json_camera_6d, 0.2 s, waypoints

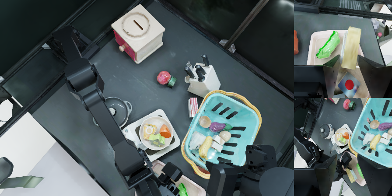R 166 161 450, -47 -13 87, 85 18 49, 42. L 66 335 618, 49 69 54, -65 70 -30, 31. Camera 735, 1 -24 -97
{"right": {"position": [0.166, 0.161, 0.450], "rotation": [0.221, -0.975, -0.028, 0.852, 0.179, 0.492], "gripper": 0.042}, "left": {"position": [0.066, 0.335, 0.618], "rotation": [0.578, 0.206, -0.790, -0.654, 0.695, -0.297], "gripper": 0.031}}

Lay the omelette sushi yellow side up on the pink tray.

{"right": {"position": [0.166, 0.161, 0.450], "rotation": [0.226, -0.974, -0.029, 0.852, 0.183, 0.490], "gripper": 0.044}, "left": {"position": [0.065, 0.341, 0.640], "rotation": [0.573, 0.204, -0.794, -0.657, 0.693, -0.297], "gripper": 0.000}}
